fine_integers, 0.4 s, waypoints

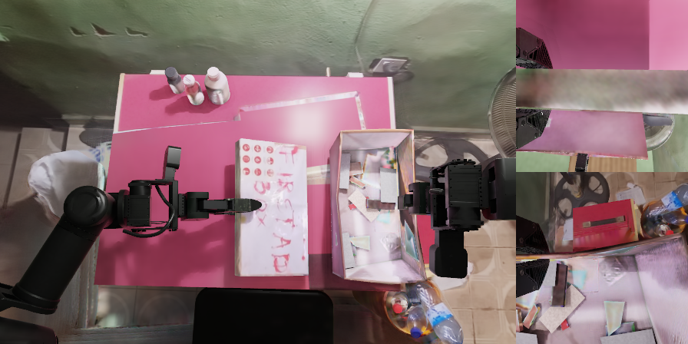R 414 -298 113, 7 -11 -99, 2 99 -11, 5. L 400 35 69, 9 -91 -41, 1 -41 91, 35. Camera 302 16 873, 22 2 -98, 4 -100 -1
41422,-29849,11317,210,30664,-1634,544,40025,3504,6924,19905,636,808,3537

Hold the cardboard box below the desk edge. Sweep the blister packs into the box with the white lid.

41397,-28607,10237,143,30706,-1635,0,40024,3498,6928,19920,642,810,2947
